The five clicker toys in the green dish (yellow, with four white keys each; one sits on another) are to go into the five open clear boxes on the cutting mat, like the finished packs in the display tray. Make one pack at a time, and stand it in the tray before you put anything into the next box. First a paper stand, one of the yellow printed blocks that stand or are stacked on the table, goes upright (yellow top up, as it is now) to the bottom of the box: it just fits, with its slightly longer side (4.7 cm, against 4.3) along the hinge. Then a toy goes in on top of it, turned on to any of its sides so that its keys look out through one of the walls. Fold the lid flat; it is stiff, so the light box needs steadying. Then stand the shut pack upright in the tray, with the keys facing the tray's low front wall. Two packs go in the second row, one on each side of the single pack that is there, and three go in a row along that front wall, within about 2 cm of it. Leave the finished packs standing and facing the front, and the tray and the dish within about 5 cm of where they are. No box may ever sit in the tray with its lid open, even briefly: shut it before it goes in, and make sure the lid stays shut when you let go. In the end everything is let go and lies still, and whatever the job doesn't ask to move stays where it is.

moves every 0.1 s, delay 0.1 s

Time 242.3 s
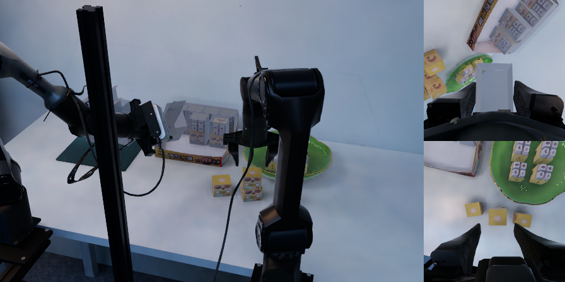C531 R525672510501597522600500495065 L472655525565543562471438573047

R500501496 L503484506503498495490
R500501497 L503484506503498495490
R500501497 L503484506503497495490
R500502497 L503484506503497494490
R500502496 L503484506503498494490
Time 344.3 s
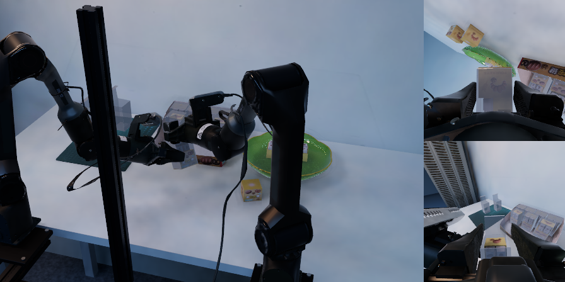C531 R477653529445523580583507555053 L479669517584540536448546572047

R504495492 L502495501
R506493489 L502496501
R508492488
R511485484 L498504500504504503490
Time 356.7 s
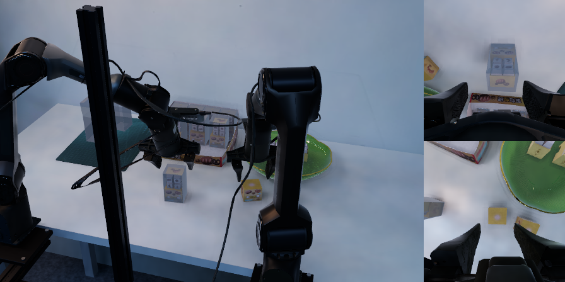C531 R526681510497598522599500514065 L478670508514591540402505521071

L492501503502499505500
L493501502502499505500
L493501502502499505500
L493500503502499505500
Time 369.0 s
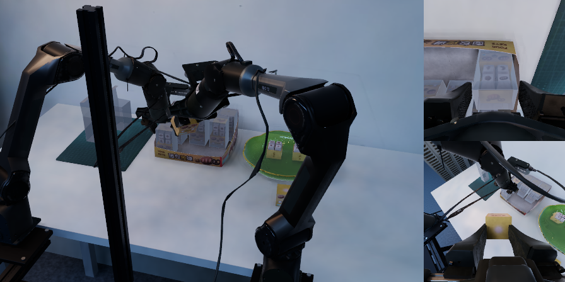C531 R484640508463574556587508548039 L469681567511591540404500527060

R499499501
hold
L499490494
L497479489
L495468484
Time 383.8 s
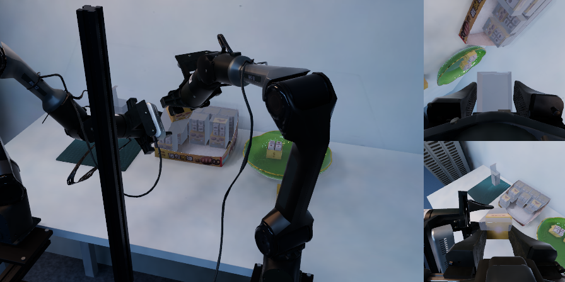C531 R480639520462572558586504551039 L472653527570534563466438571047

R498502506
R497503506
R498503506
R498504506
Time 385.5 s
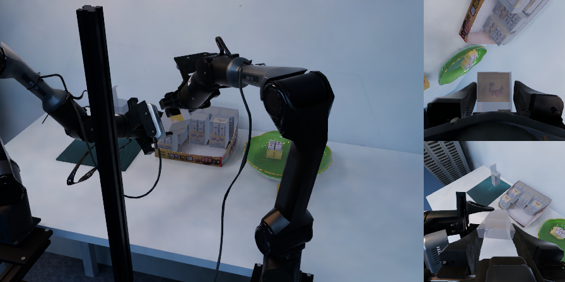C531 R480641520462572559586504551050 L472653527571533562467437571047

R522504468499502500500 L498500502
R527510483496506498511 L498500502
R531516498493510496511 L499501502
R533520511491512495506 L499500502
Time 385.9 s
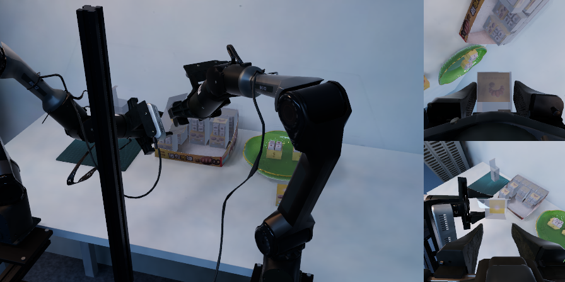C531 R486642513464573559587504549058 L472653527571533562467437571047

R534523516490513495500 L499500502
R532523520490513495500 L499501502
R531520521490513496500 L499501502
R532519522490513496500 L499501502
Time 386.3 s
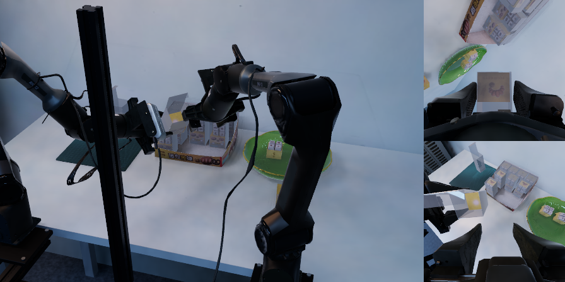C531 R496649518476580555593504536061 L472653527571533562467437571046

R532519521490512496500 L499501502
R532520521490512497500 L500505499493499495490
R532520520491512497500 L502508496488499491490
R531519520491512497500 L504512493484499488490
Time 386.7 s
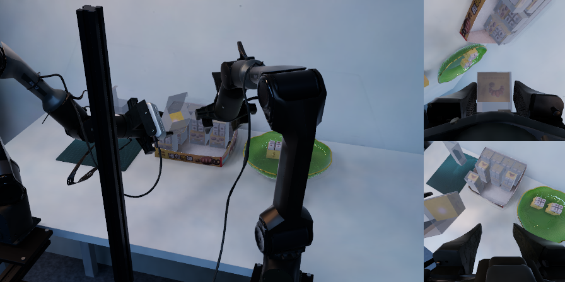C531 R506656526486586549597503523061 L473653526572533561465441573046

R531519520491512498500 L504516492482499487490
R531518521492511498500 L503518492481499488490
R532518521492511498500 L502518492480499488490
R531518521492511498500 L502517492479499488490
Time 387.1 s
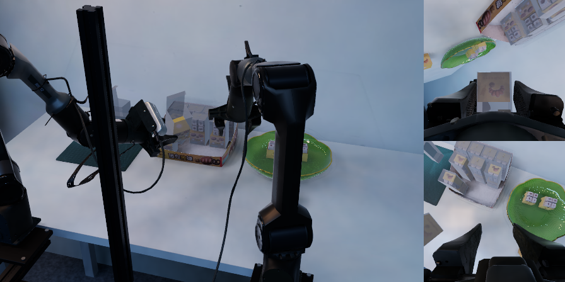C531 R515663534493590542599503511061 L475656524576533556457462582046

R531518521493511498500 L502517492479499488490
R531517521494510499500 L502516492479499489490
R531516521494510499500 L502516492479499489490
R531515522495510499500 L502516492479499490490
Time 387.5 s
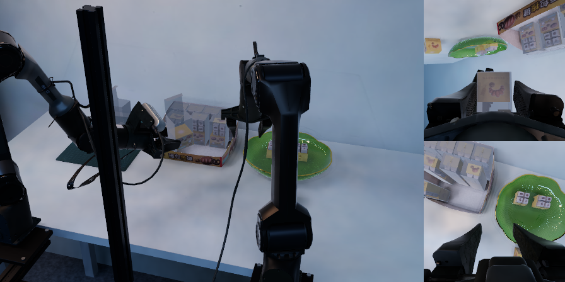C531 R525669542498593536600502500061 L477660521580534549452488587046

R530516522495510499500 L501517492478499490490
R530515522496509499500 L501516492478499491490
R530514522497509499500 L501516492478499492490
R522509514498506500500 L499512495485500495490
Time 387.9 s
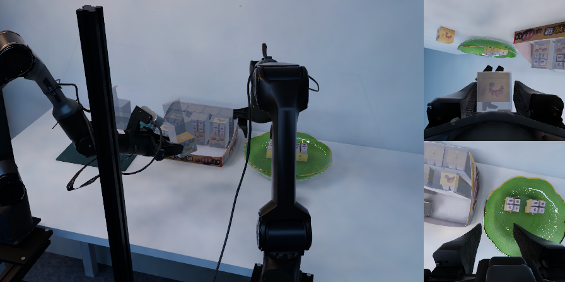C531 R533675551502595532600501490061 L479663518584535542451515586046

R519507512498505500500 L499511495486500496490
R517506512499505499500 L499511496487499496490
R516506513499505500500 L499511496487499496490
R513505509499504500500 L498509497490499498490
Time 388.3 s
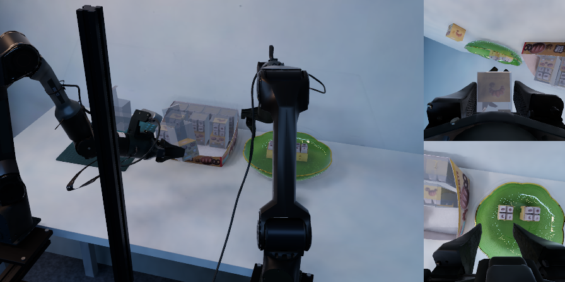C531 R539679556504595532599501485061 L480665517586536537452532582046

R513503506499504500500 L497508498492499499490
R511502505499504500500 L497508498493500499490
R510501505499503500500 L497508498493500499490
R509501504499503500500 L498507498494500499490
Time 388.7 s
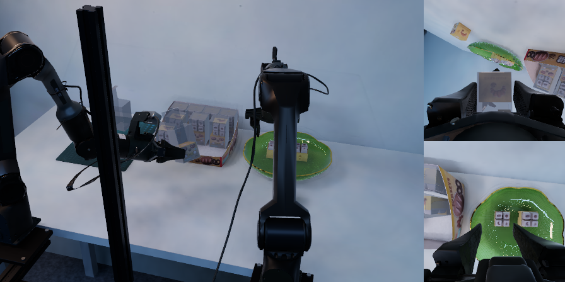C531 R542680560505595532599501483061 L480666516587536534453541578046

R509501504499503500500 L498507498494499500490
R509501503500503500500 L497507499495499500490
R509501503500503500500 L497507499495499500490
R507500502 L497507499496500500490
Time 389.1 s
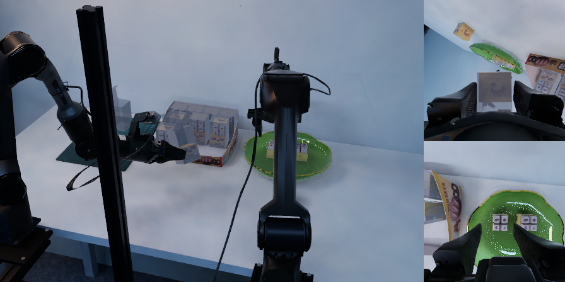C531 R544682561505595532598501481061 L481667515587536533453546575046

R505498501 L497506500
R504497500 L497505501
R504497499 L497504501
R503497499 L497504501
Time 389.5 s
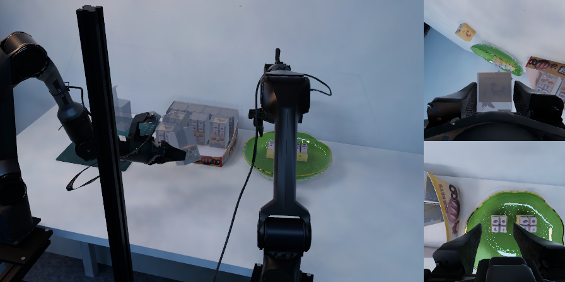C531 R545682562505595532598501481061 L481668515588536531454549574046

R503498499 L497504501
R503498499 L497504501
R503498499 L497504501
R503497499 L497503500
R503497499 L498503500
R503498498 L498502499
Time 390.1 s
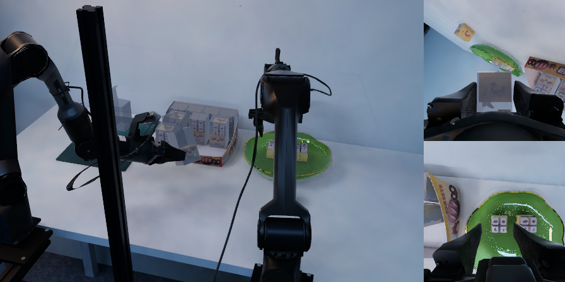C531 R545682562505595532598501480061 L480668515588536532453549574046

R503498498 L498502499
R503498498 L498502499
R503498498 L498502499
R503498498 L498502499
R503498498 L498502500
R502498498 L499501500
R502498499
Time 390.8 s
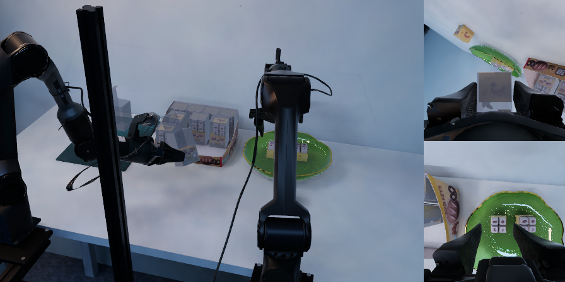C531 R545682562506595532598501480061 L480669515587537532453549574046

R501498499
R501498500
R500498500
R500498500
R500498500
R500498500
R500498500
R502508504500500498500
R503519508
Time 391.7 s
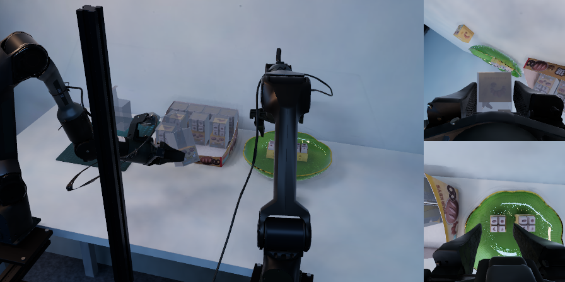C531 R546682562506595531598501479061 L480669515587537532453549574046

R503526510
R502530512
R501522510
R501514509
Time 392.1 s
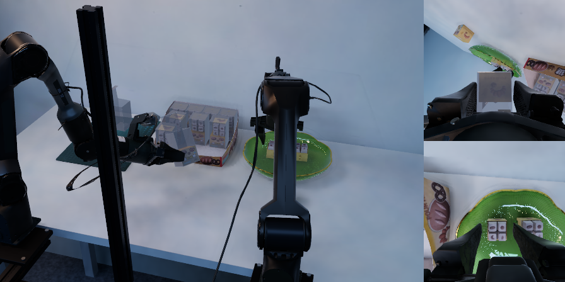C531 R547690564507595530598499479061 L480669515587537532453549574046

R501507507
R501505507
R501503505
R501502504
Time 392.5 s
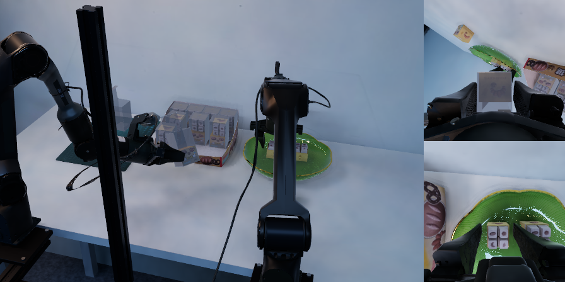C531 R547693565507595530598499479061 L480669515587537532453549574046

R501501503502500499493
R501501503502500499493
R501501503501500499486
R500502501500499499486
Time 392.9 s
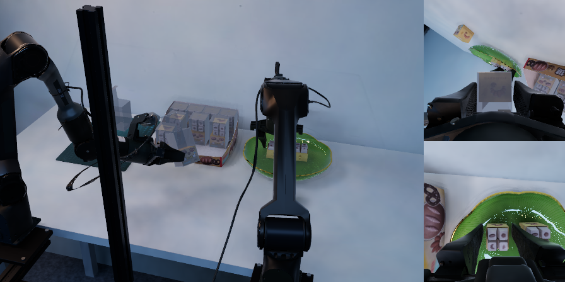C531 R547693566508595531598499479052 L480669515587537532453549574046

R499502501500499500486
R499501501500499500486
R499502501500500500486
R499502501500500500493
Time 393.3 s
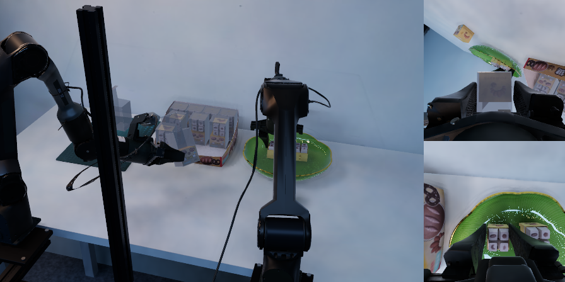C531 R547693566508595531598499479042 L480669515587537532453549574046

R499502501500500500493
R499489500500499500493
R499476500
R496466497501499500490
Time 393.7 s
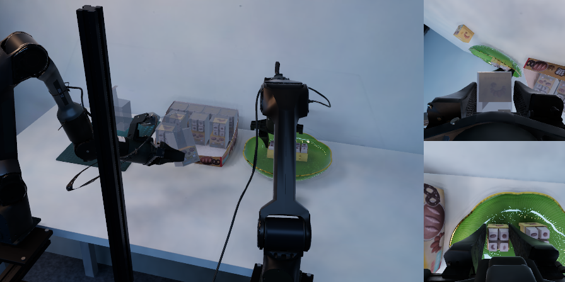C531 R547693565508595531598498479042 L480669515587537532453549574046

R492458494503498500490
R483462488505495499490
R476471480506493499490
R470480475507491499490
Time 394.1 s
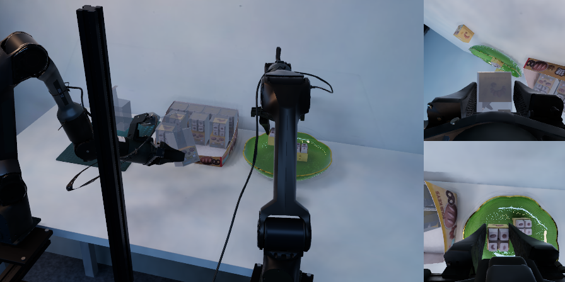C531 R546680563508594534598499479042 L480669515587537532453549574046

R468483476510490499490
R469482478512490499490
R469481478513490499490
R469481478513490500490
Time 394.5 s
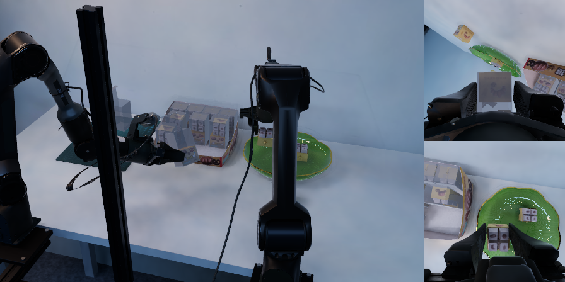C531 R537674554506590543599499489042 L480669515587537532453549574046

R469481478514490500490
R469481477515490501490
R469481477515489501490
R469480477515489502490
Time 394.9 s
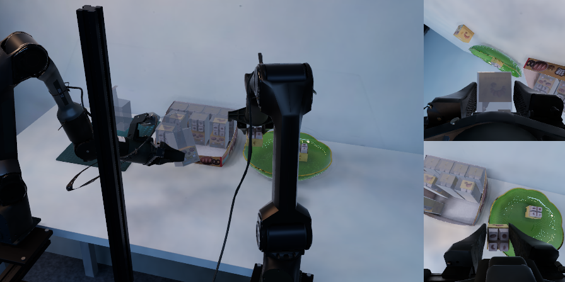C531 R528669546500583555600500499042 L480669515587537532453549574046

R469480477516489503490
R468480477516489503490
R468480476516488503490
R468480476516488504490
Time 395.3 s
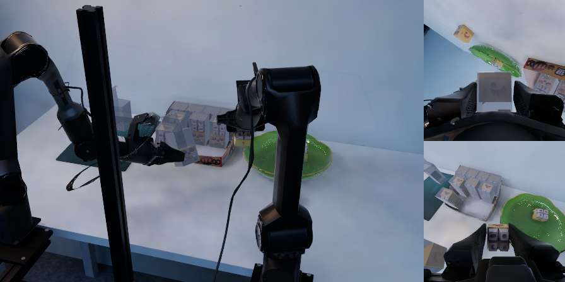C531 R518662537492574567599502510042 L480669515587537532453549574046

R468480476516488505490
R468479475517488506490
R468479475517488506490
R468479474517487506490
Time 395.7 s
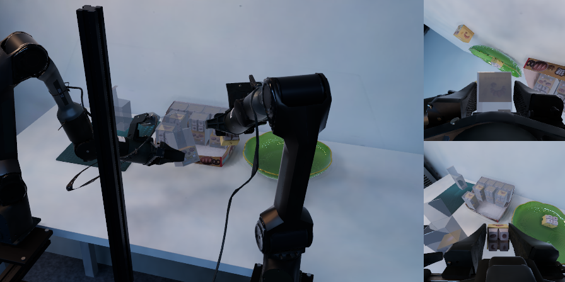C531 R509656529479561577597504523042 L480669515587537532453549574046

R469479474516487506490
R469479474516487507490
R469479474515487508490
R478484482511491506490
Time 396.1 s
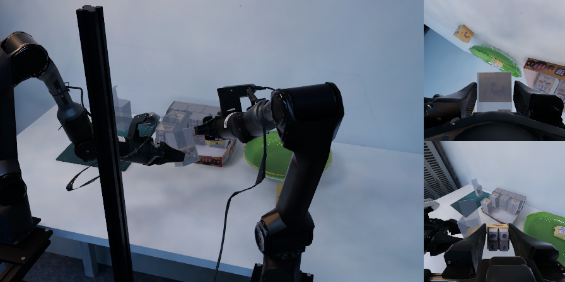C531 R499650521465546582593505537042 L480669515587537532453549574046

R480486484509492506490
R481488485508492505490
R481488484508492506490
R484490486508493505490
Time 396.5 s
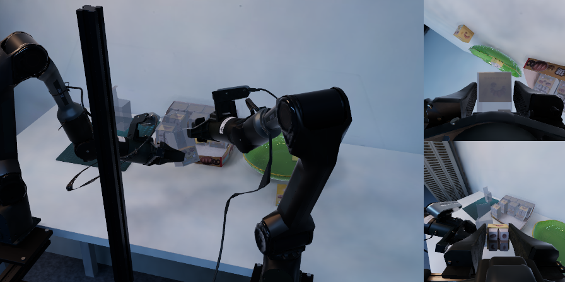C531 R493646516456536582589506545042 L480669515587537532453549574046

R486494493506495504490
R487498498504496503490
R489500501503497502490
R490503502503498501490
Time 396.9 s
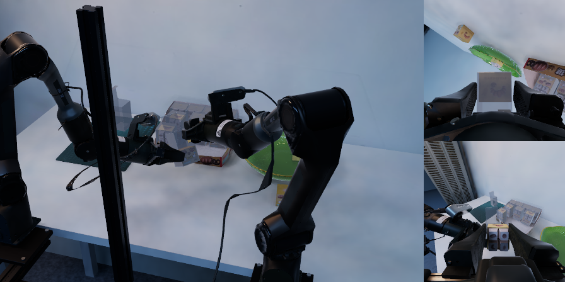C531 R489645514450530581586507550042 L480669515587537532453549574046

R490503503503498501490
R490503504503498501490
R492502503502498502490
R494500502
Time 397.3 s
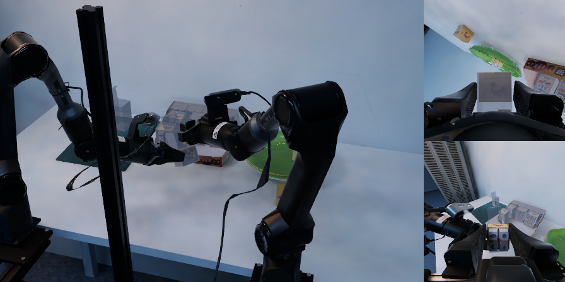C531 R487646515448528581585507552042 L480669515587537532453549574046

R496498501
R497498500
R497498500
R497498500
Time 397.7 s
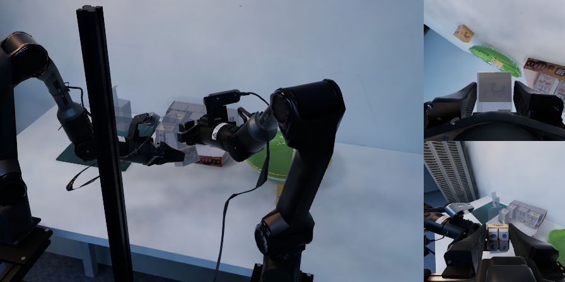C531 R486646515448528581585508552042 L480669515587537532453549574046

R497498500
R497498500
R497498500
R497498500
R497498500
R498499500
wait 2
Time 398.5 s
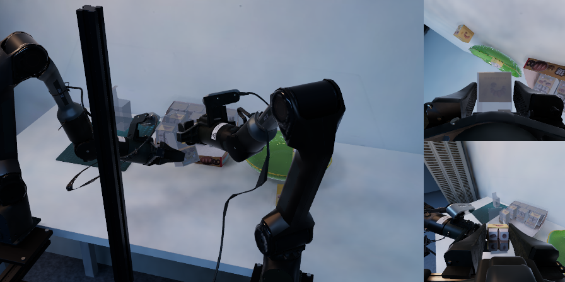C531 R486646515447527581585508553042 L480669515587537532453549574046

hold
R498497501
R497494503
R497494503
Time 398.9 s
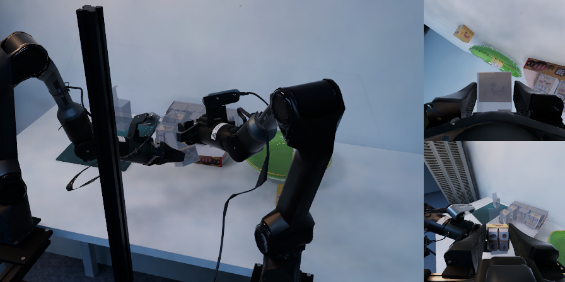C531 R485646516447527581584508553042 L480669515587537532453549574046

R497493504
R497493504
R498493504
R498492503500501499490
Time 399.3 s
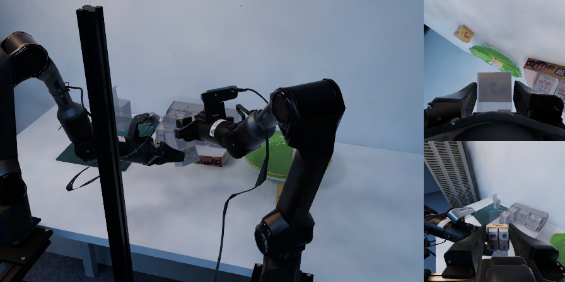C531 R484644517447526581584507553042 L480669515587537532453549574046

R497492503
R498491503
R498490504
R498489504
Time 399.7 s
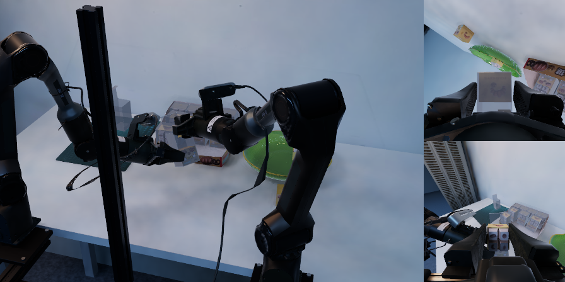C531 R483643518447527581585507553042 L480669515587537532453549574046

R498490503
R499490503
R499490503
R499490503
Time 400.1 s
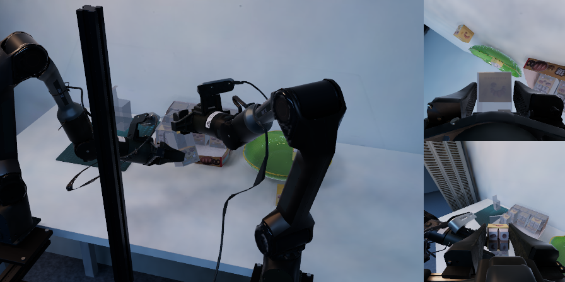C531 R483641519448527581585507553042 L480669515587537532453549574046

R498489503
R497489503
R498490503500500500490
R498490503
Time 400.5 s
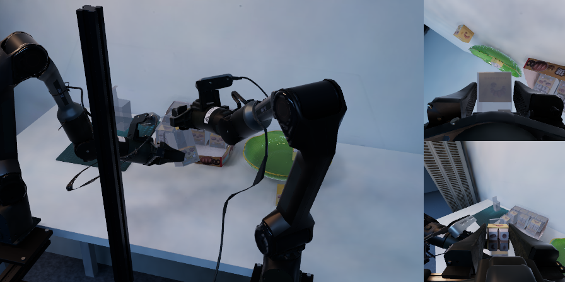C531 R482639520448527581585507553042 L480669515587537532453549574046

R498489503
R498490502
R497494503
R496498503
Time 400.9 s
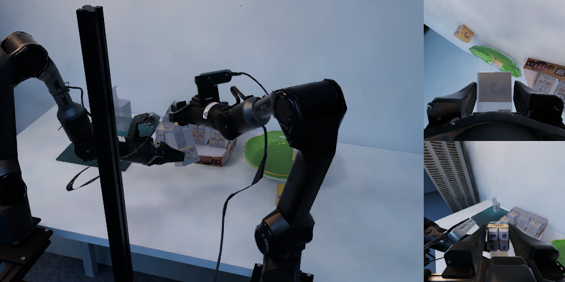C531 R482637521448527581585507552042 L480669515587537532453549574046

R496499503
R496501504
R496501506
R496500506
